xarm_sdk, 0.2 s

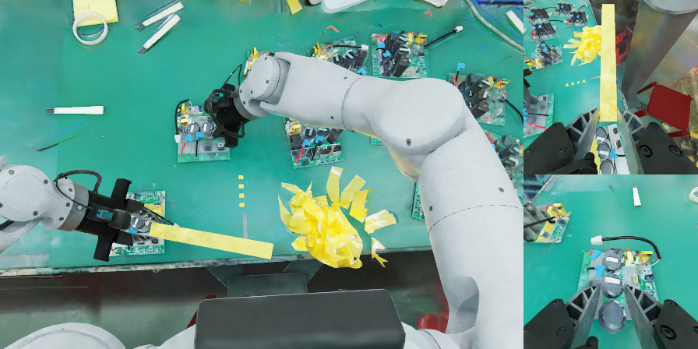R 439 120 46, 0 61 -79, 100 0 0, 30. L 201 220 149, -13 -60 -79, -97 24 -3, 26. Camera 95 19 898, 26 -1 -97, -5 -100 0
right.set_servo_cartesian([439.3, 120.3, 45.6, -179.7, -37.8, 89.9])
right.set_gripper_position(309)
left.set_servo_cartesian([201.0, 220.1, 148.6, -178.0, -38.1, -105.3])
left.set_gripper_position(264)

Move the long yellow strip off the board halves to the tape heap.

right.set_servo_cartesian([439.5, 120.3, 45.6, -179.7, -37.8, 89.8])
right.set_gripper_position(0)
left.set_servo_cartesian([197.2, 175.2, 154.9, -180.4, -43.5, -106.8])
left.set_gripper_position(209)
